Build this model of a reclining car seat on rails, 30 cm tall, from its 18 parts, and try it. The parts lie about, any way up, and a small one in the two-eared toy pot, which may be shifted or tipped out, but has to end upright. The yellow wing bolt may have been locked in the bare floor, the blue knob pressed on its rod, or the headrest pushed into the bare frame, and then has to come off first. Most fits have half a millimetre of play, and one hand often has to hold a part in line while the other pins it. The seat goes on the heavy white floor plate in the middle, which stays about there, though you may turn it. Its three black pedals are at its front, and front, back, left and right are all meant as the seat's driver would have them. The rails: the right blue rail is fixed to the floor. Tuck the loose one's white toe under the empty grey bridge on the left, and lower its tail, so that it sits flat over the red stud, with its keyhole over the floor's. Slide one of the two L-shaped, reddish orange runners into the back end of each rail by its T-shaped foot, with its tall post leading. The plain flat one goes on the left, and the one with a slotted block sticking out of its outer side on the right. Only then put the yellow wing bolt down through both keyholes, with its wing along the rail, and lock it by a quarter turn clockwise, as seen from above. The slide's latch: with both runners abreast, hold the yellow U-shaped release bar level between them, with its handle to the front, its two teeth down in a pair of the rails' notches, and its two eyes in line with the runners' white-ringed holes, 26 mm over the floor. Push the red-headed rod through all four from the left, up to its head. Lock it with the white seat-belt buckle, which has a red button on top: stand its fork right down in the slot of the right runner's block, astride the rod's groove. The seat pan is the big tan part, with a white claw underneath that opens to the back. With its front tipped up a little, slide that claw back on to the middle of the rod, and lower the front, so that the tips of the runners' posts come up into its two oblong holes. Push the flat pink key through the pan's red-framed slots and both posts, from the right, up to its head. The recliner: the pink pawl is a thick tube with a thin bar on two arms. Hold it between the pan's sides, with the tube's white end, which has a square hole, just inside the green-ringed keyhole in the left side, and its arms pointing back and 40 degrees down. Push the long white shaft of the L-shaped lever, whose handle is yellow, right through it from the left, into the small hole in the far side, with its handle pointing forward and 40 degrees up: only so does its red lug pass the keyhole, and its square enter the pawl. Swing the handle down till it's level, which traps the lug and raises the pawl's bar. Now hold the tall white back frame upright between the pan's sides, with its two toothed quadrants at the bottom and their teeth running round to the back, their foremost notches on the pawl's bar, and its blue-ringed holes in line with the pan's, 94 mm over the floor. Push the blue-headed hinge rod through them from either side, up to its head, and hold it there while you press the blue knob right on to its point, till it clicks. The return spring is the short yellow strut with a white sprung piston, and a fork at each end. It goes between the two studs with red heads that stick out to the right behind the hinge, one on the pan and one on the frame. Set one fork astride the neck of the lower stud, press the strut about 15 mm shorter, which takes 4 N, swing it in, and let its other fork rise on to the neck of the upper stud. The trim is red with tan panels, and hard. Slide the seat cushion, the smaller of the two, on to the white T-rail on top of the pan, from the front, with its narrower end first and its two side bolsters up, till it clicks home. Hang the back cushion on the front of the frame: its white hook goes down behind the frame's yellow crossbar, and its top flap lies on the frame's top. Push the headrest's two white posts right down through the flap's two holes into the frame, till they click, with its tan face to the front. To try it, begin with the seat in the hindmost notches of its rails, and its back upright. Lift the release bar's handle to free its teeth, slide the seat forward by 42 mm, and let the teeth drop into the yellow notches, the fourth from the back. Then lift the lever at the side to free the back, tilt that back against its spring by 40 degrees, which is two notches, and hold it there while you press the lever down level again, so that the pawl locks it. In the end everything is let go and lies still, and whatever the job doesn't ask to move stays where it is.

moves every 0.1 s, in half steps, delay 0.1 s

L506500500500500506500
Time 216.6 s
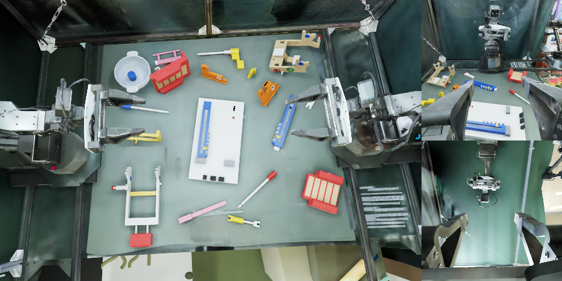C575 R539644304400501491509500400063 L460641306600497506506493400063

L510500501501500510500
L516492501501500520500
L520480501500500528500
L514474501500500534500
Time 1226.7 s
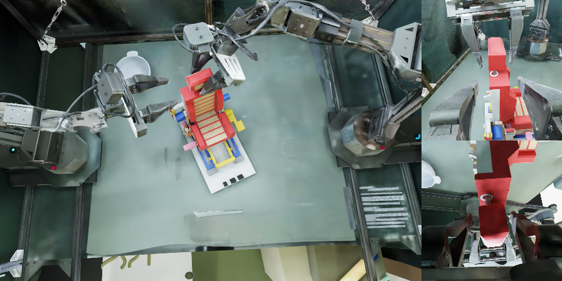C575 R487649327441573467540492409048 L474644322589519541542500409051

R498474506504500506500 L510526503503500508500
R496472504501500508500 L510528503501500510500
R496472504501500508500 L510528503501500510500
R496472502501500508500 L510528503501500510500
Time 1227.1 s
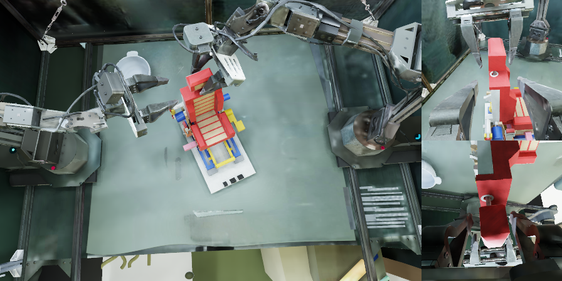C575 R487650327441574467540492409048 L474644322589519541542499409051

R496472506501502508500 L510526503503500508500
R498472506501502508500 L510524505503498508500
R498474502502500506500 L510526505503498508500
R498474502504500506500 L510526505503498510500
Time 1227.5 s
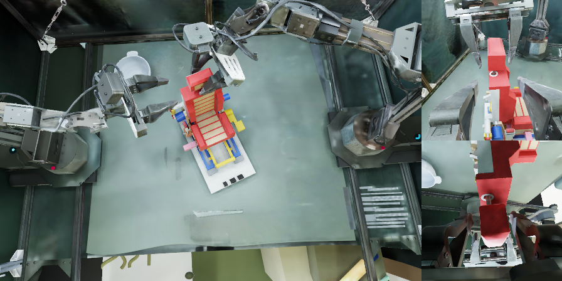C575 R487649327440573467540492409048 L474644322589519541542500409051

R498474504504500506500 L510528503503500510500
R498474504502500506500 L510528503501500510500
R498472504501500508500 L510526503501500508500
R496472504501500508500 L510524505503498508500
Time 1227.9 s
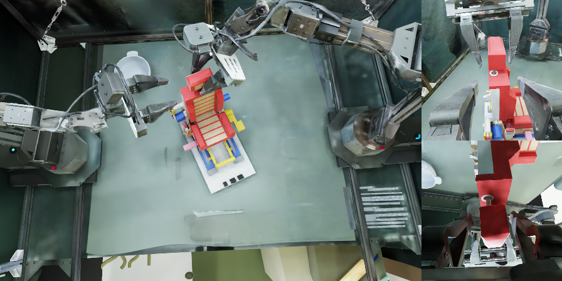C575 R487650327441574467540492409048 L474645322589519541542500409051

R496472504501500508500 L510526505503498508500
R498474504503500508500 L510526505503498508500
R498474504504500506500 L510526505503500508500
R498472506504500506500 L510526503503500510500
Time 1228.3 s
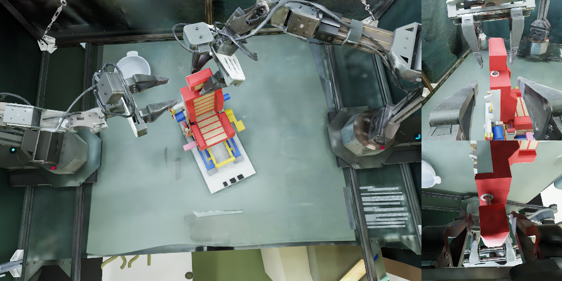C575 R487649327440573468540492409048 L474644322589519541542500409051

R498474504504500506500 L510528503501500510500
R498472504501500508500 L510528505501498508500
R496472502501500508500 L510526505503498508500
R496472502501500508500 L510526505503498508500
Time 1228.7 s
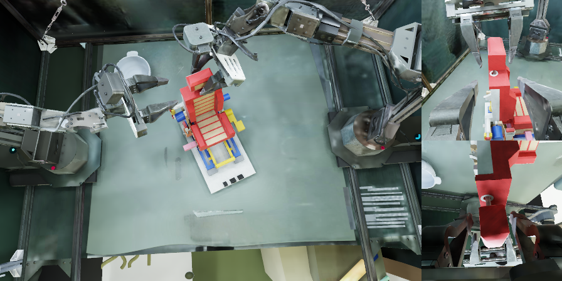C575 R487649327441574467540492409048 L474644322589519541542500409051

R498472506501502508500 L510526503503500510500
R498472506501502508500 L510528503501500510500
R498474506504500506500 L510526503501500508500
R498474504504500506500 L510524505503498508500
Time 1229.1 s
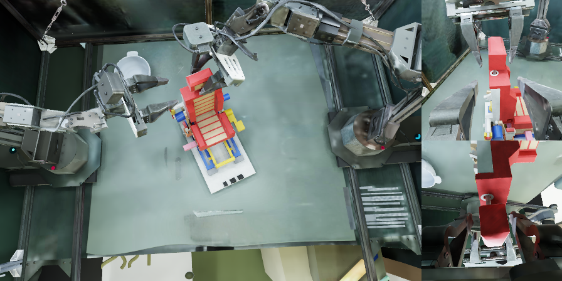C575 R487649327440573467540492409048 L474644322589519541542500409051

R498474504504500506500 L510524503503500508500
R498472504501500508500 L510526505503498508500
R496472504501500508500 L510526503503500508500
R498474504502500506500 L510526505501500508500
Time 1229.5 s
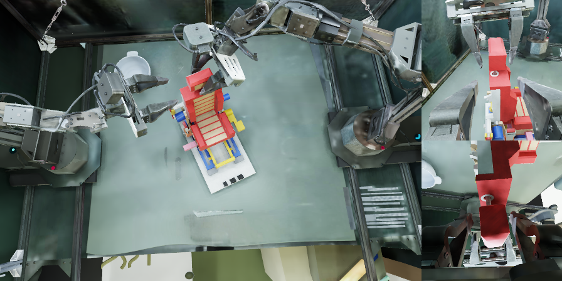C575 R487649327441574467540492409048 L474644322589519541542500409051

R498474504502500506500 L510528503501500510500
R498472506503500508500 L510528505501498510500
R496472506503502508500 L510526505501498508500
R496472506503502508500 L510526505503498508500
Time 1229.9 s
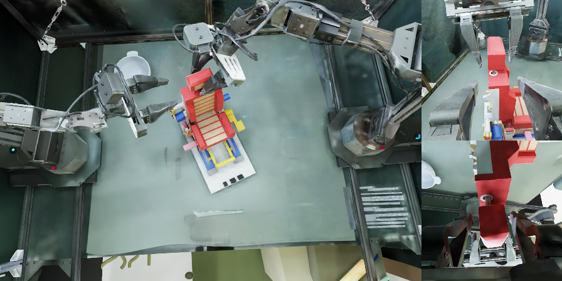C575 R487649327441574467540492409048 L474644322589519541542500409051

R498474504504500506500 L510524505503498508500
R498474504502500506500 L510528505503500510500
R498474502502500506500 L510526503503500508500
R498472504501500508500 L510526505503498508500
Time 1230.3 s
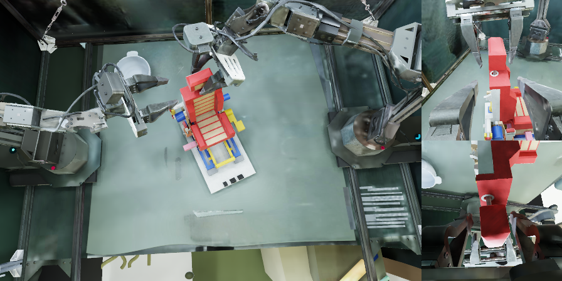C575 R487650327441574468540492409048 L474644322589519541541500409051

R498472504501500508500 L510526505503498508500
R496472502501500508500 L510528505501500510500
R498474504502500506500 L510530503501500510500
R498474504502500506500 L510526503501500508500
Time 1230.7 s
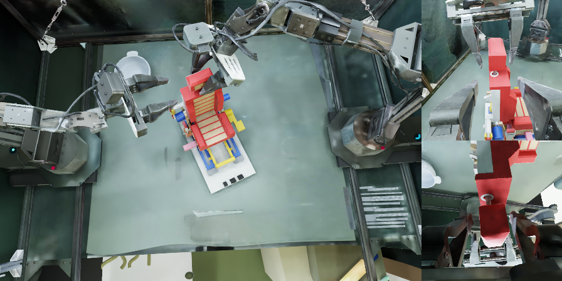C575 R487649327440573467540492409048 L475644322589519540541500409051

R498474504504500506500 L508526504503498508500
R498472506503500508500 L508526504503498508500
R496472506503500508500 L508526504503498510500
R496472506501502508500 L510528505501498510500
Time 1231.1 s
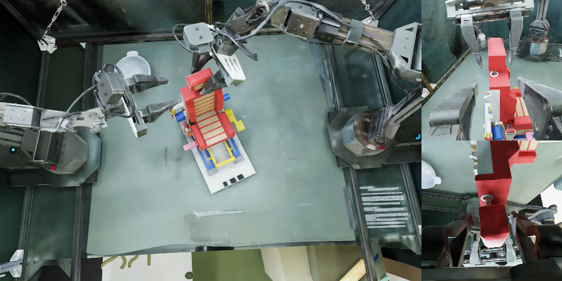C575 R487650327441574467540492409048 L474644322589519541542500409051

R496474504502500506500 L510526505501498508500
R498474502502500506500 L510526503503500508500
R498472504503500508500 L510524503503500508500
R496472506503500508500 L510526503503500508500
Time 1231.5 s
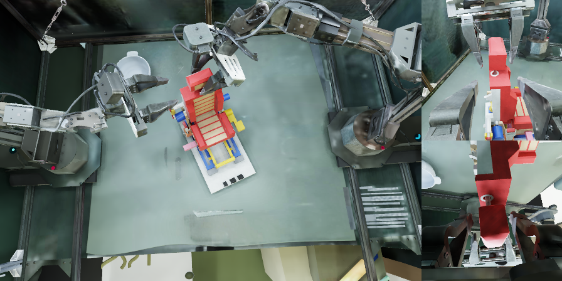C575 R487650327441574467540492409048 L474644322589519541542500409051

R498472504501500508500 L510526503501500508500
R498472504501500508500 L510526503501500508500
R498474504502500506500 L508528504501498508500
R498474506504500506500 L508526504501498508500
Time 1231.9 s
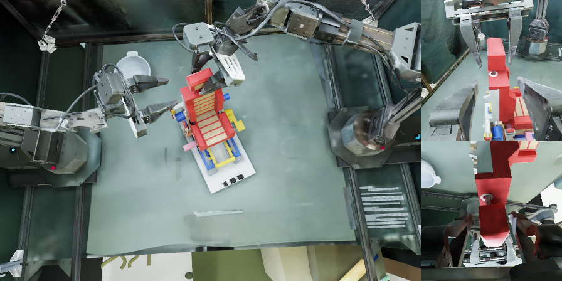C575 R487649327441573467540492409048 L475644322589519541541500409051

R498474506504500506500 L508528506501498510500
R498474506503500508500 L508528504503498510500
R496472506501500508500 L510526505503498510500
R496472504503500508500 L510524505503498508500
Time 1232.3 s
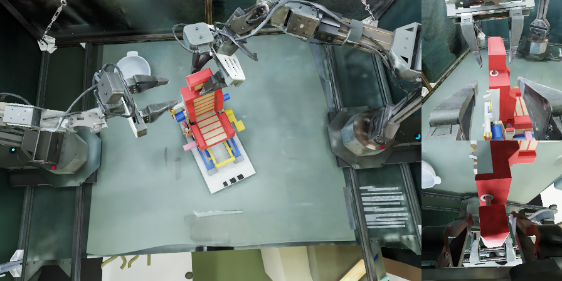C575 R487649327441573467540492409048 L474645322589519541542500409051

R498474504502500506500 L510526503503500508500
R498474506502502506500 L510524503503500508500
R498474506504500506500 L510526503503500508500
R496474504503500508500 L510526503501500508500
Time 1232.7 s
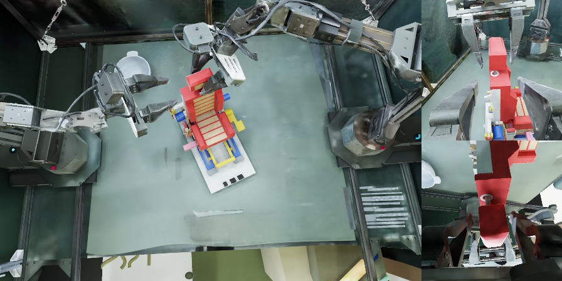C575 R487649327441574467540492409048 L474644322589519541542500409051

R496472506503502508500 L510526503501500508500
R498474506502500506500 L510528503501500508500
R498474504504500506500 L510526505501498508500
R498474502502500506500 L508528504501498510500
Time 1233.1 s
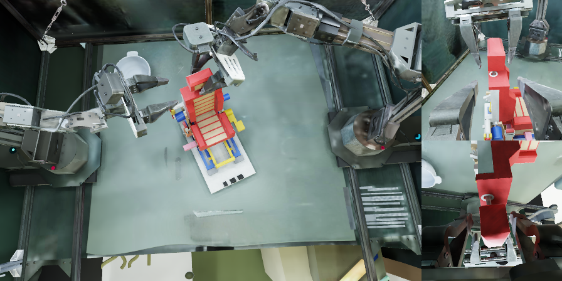C575 R487650327441574467540492409048 L475644322589519541541500409051

R496472506503500508500 L508528506503498510500
R496472504501500508500 L510526505503498508500
R496472504501502508500 L510524505503498508500
R496472504501500508500 L510526505503500508500
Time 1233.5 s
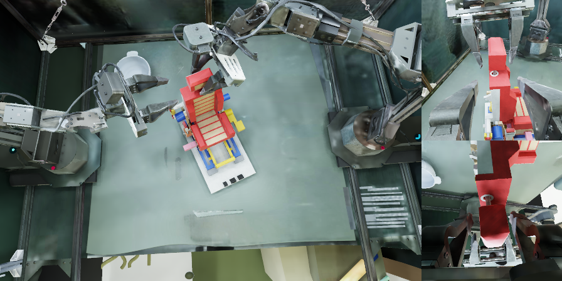C575 R487649327441574467540492409048 L474644322589519541542500409051

R498474504504500506500 L510528503503500510500
R498474504502500506500 L510528503501500510500
R498474504502500506500 L510528505501498510500
R498472504501500508500 L510526505503498508500
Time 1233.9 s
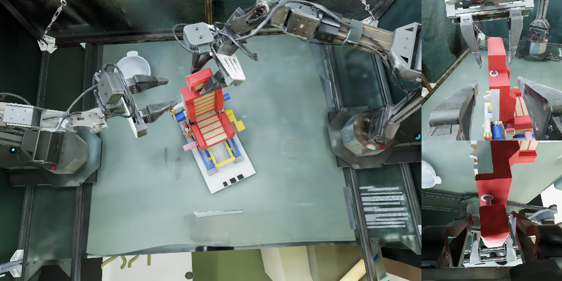C575 R487650327441574467540492409048 L474645322589519541542499409051

R496472506501500508500 L510526505503498508500
R496474504504500506500 L510526503503500508500
R498472506503502508500 L510526503503500510500
R498472506503500508500 L510528503503500510500
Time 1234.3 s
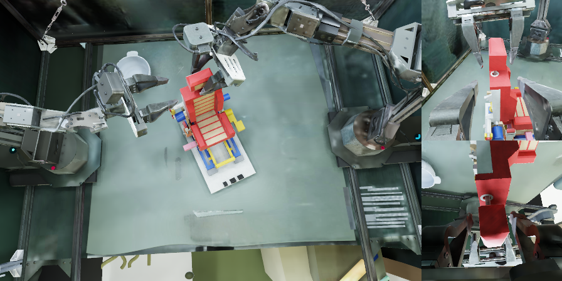C575 R487649327441574467540492409048 L474644322589519541542500409051

R498472502501500508500 L510526505503498508500
R498474504502500506500 L510526503501500508500
R498474502502500506500 L510526505501500508500
R498474502502500506500 L510528503501500510500
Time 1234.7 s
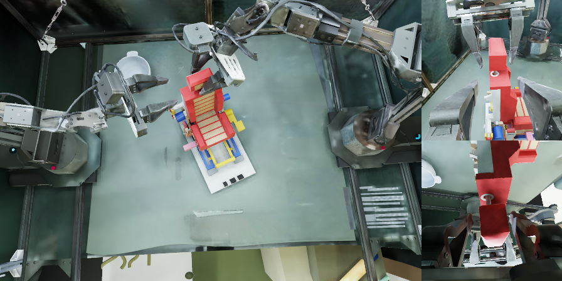C575 R487649327440573467540492409048 L475644322589519541541500409051

R498474506503500508500 L510526505503498508500
R498472504503500508500 L508526504503498508500
R498474504502500506500 L510526505503498508500
R498474504502500506500 L510528505503498510500
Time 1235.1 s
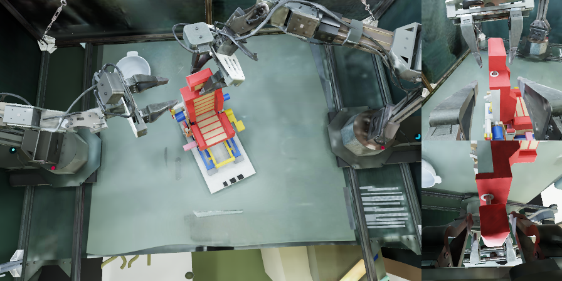C575 R487649327440573467540492409048 L474644322589519541542500409051

R498474504502500506500 L510528505501500510500
R498472506501502508500 L510526503501500508500
R498472504503500508500 L510526503503500508500
R498474506504500506500 L508526504503498508500
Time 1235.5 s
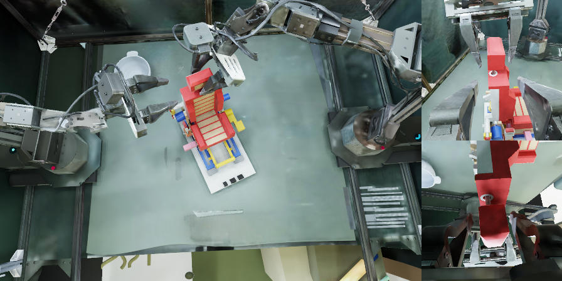C575 R487649327440573467540492409048 L475644322589519541541500409051

R498474504504500506500 L508526504503498510500
R498474504503500508500 L508528504501498510500
R498472504501500508500 L510526503501500508500
R498472502501500508500 L510524503503500508500
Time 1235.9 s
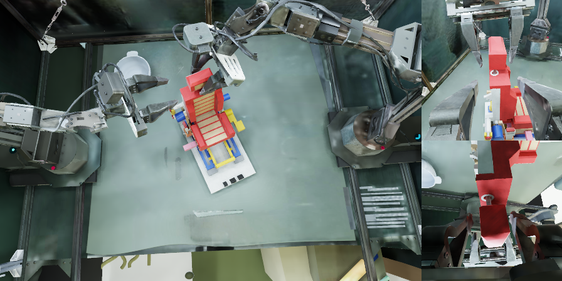C575 R487649327440573468540492409048 L474645322589519541542500409051

R498474504502500506500 L510524505503498508500
R498474504502500506500 L510524505503498508500
R498474506502500506500 L510526503503500508500
R498474506504500506500 L510526503503500508500
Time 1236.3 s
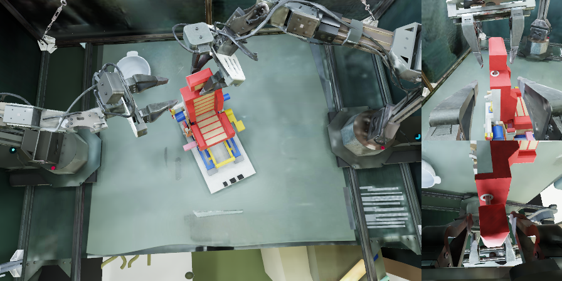C575 R487649327441574467540492409048 L474644322589519541542500409051

R498474504504500506500 L510526503501500508500
R496472506503502508500 L510528503501500510500
R496472506503502508500 L510528503501498510500
R498472504501500508500 L510526505503498508500
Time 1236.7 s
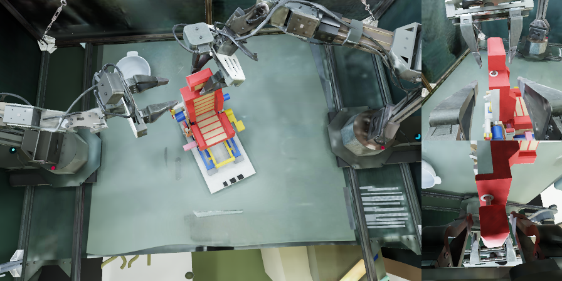C575 R487649327440573468540492409048 L474645322589519541542500409051

R498474502502500506500 L510524505503498508500
R498476504502500506500 L510526503503500508500
R498474504502500506500 L510526503503500508500
R498474504502500506500 L510526503501500510500
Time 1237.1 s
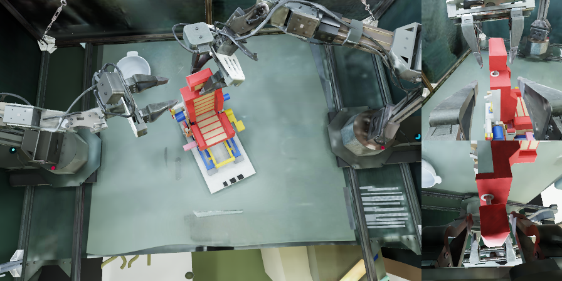C575 R487649327440573467540492409048 L474644322589519541542500409051

R498474504502500506500 L510528503501500510500
R498472506503500508500 L510526503503500508500
R498472506503500508500 L510524503503500508500
R496472504501500508500 L510526505503498508500
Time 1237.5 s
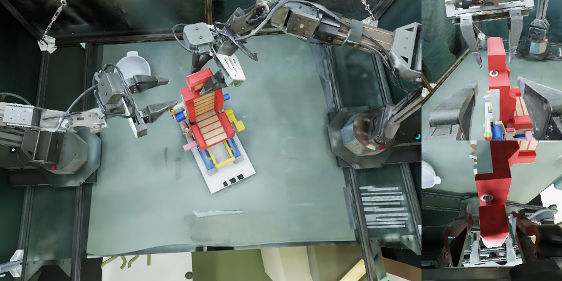C575 R487649327441574467540492409048 L474644322589519541541500409051

R502462506502500506500 L500524500501498508500
R509452511502502506500 L490520495501498508500
R521430517503502508500 L475522484501498510500
R531410524503502508500 L463528476501498512500
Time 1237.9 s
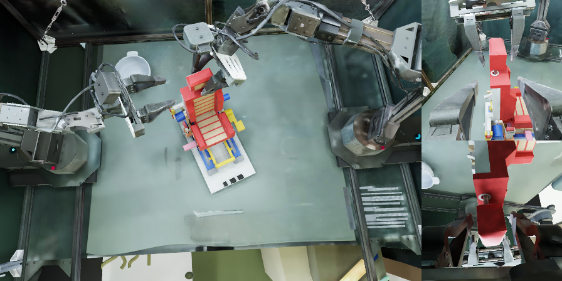C575 R489648327442574466541491409048 L471643321589519542543499410051

R541390523505502510500 L467556476499492520500
R547388519505500510500 L475582478496486528500
R552396497507498508500 L481598481500484534500
R558406478508496506500 L483604485502482536500
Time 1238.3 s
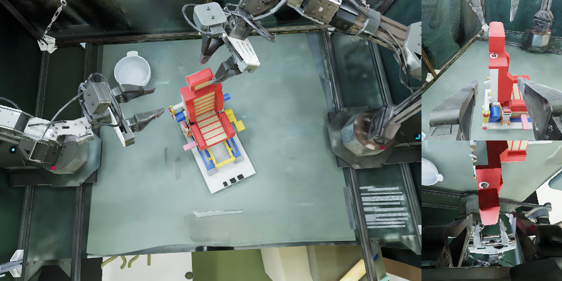C575 R496637329443575467541491409048 L465650317584528546548499412051

R554418473508496506500 L487594489504484534500
R554426463508494506485 L483586491508484533500
R559430458510494505485 L476580493510484531500
R563434452510492503491 L472580492512484531500
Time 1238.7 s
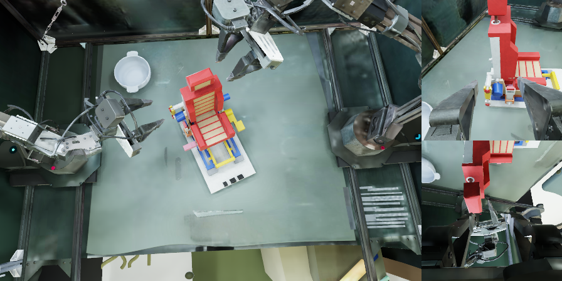C575 R505628323444576467544494410035 L462662315574540554556507418051

R569440452508492502500 L468572492514484531500
R573446456508494500500 L464568496516484529500
R573452460508496500500 L462560496516484529500
R557476459508496495500 L456558493522484529500
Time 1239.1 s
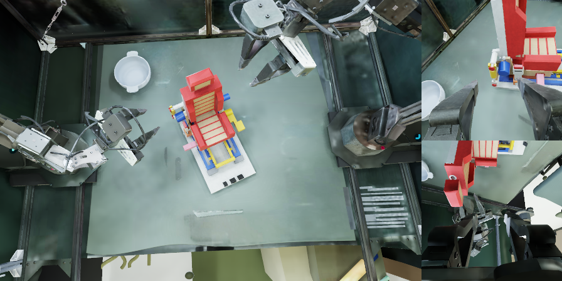C575 R516620315447579468547496412034 L456671313563546563562519424051

R545496461507498488500 L452556493524482530500
R512528467507500482500 L477548487521486517500
R488548475507502480500 L501540482518490505500
R473558482505504478500 L517530477514494497500
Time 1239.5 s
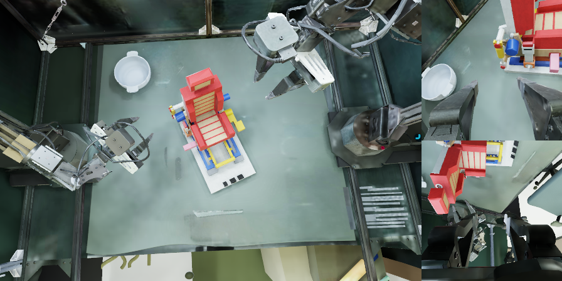C575 R520625309456585471547495412034 L451678310553546571567530432051

R471562482505504480500 L536528468509498489500
R471566482507504480500 L551530461503500482500
R469566478509504481500 L559534454501502480500
R471568476511502481500 L559540452501504480500
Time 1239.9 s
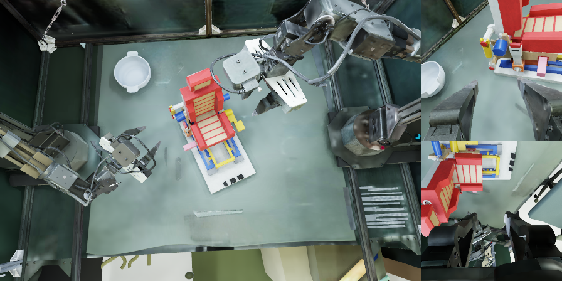C575 R515638305469592475544491411034 L458682304556540572571520433051

R474566474511502483500 L557544451499508482500
R476566474511502483500 L555546451499508482500
R480566475513502485500 L549550453497508484500
R482564473513500485500 L543554453497508486500
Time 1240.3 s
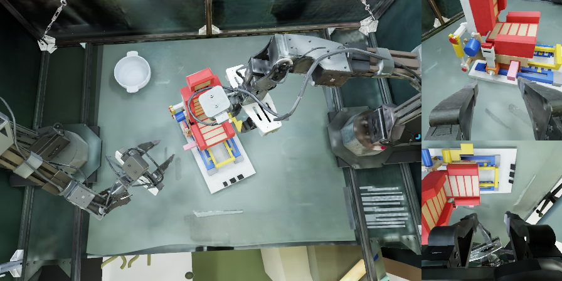C575 R511651300481597482541491409034 L467689296564535569571506430051

R482566471515500485500 L541554454497508486500
R484564471515500487500 L532546466499506490500
R488564469517500487500 L524540475500506494500
R490562469517500489500 L517534481502506496500
